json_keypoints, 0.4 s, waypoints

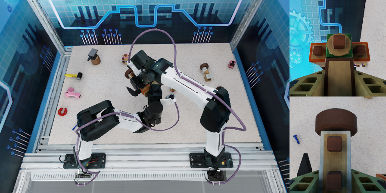R 337 42 200, 39 36 -85, 65 -76 -2, 32. L 325 -42 171, 100 -6 -2, -2 -2 -100, 31. Camera -165 -2 933, 49 1 -87, -1 -100 -2
{"right": {"points": [290.3, -1.4, 302.1, 320.0, 61.2, 200.8, 353.7, 22.3, 199.7]}, "left": {"points": [205.5, -35.6, 174.0, 324.6, -43.0, 145.7, 325.9, -41.7, 196.7]}}

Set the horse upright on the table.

{"right": {"points": [290.7, -2.0, 301.6, 307.6, 75.1, 200.6, 366.7, 6.8, 198.7]}, "left": {"points": [205.2, -36.8, 173.8, 324.6, -44.1, 152.6, 325.5, -42.7, 190.3]}}
